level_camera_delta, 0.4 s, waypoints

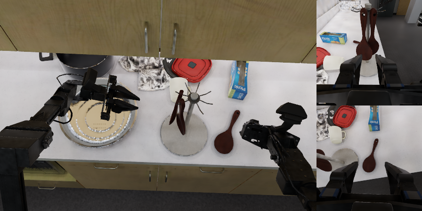R 320 750 323, 6 73 68, 97 12 -21, 60. L -57 782 420, 98 20 -9, -9 -2 -100, 29. Camera 1021, 2 88 47, 100 -2 0

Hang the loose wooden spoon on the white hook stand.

R500598563461511507499 L498496498500500500500
